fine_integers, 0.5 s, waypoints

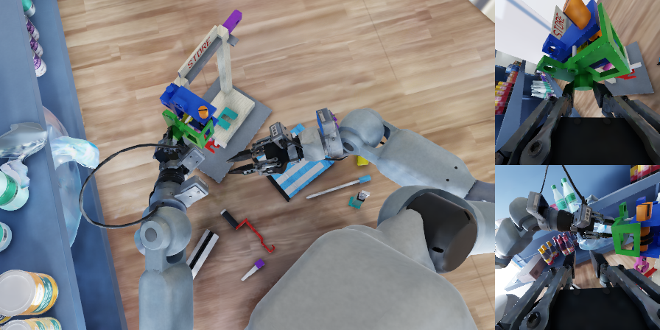R 343 -143 400, 54 82 -17, 76 -56 -33, 28. L 505 -114 361, 64 -58 -50, -69 -13 -71, 32. Camera 116 44 1433, 19 -20 -96, -72 -69 0
34334,-14309,39951,-18370,-6197,-12799,2844,50528,-11402,36081,-17204,19881,-14994,3193

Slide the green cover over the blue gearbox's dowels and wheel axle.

34338,-14298,39964,-18378,-6193,-12814,2915,50695,-12412,35867,-17254,19896,-14932,0
